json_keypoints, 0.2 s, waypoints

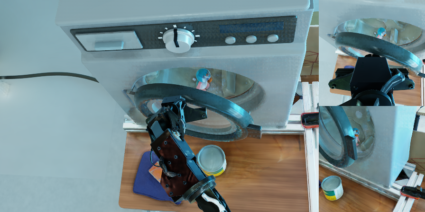R 235 135 330, 62 12 -78, 16 -99 -3, 0. Camera -1 -5 939, 36 26 -90, 11 -97 -23
{"arm": {"points": [160.4, 119.9, 422.8, 232.9, 144.5, 329.9, 236.1, 124.8, 329.3]}}

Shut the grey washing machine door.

{"arm": {"points": [174.6, 117.4, 413.5, 254.7, 133.7, 325.1, 256.0, 113.7, 324.9]}}
